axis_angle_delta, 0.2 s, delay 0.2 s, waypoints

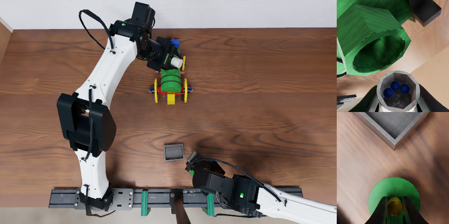R 96 -75 45, 34 35 -87, 73 -69 0, 11. L 448 2 208, 11 -69 -72, 79 -38 49, 31. Camera 56 27 794, 34 0 -94, 0 -100 0

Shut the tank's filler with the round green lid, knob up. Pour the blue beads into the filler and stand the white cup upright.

right position: 0.0 0.0 0.0; rotation: 0.95 -0.12 0.28 0.6; gripper: 0.0
left position: 0.4 0.7 0.4; rotation: -0.85 0.53 0.01 13.5; gripper: 1.6
